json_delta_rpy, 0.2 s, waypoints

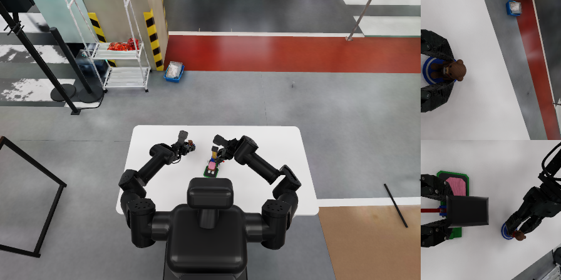R 506 -41 100, 17 47 -86, 96 -29 3, 28. L 641 133 29, 65 -30 -70, -43 -90 -1, 36. Camera -189 -4 1384, 54 0 -84, 1 -100 1

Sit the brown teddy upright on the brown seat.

{"right": {"position": {"x": 2.6, "y": -1.3, "z": 21.4}, "rotation": {"roll": 0.2, "pitch": -0.3, "yaw": 0.1}, "grip": 0.27}, "left": {"grip": 0.00}}
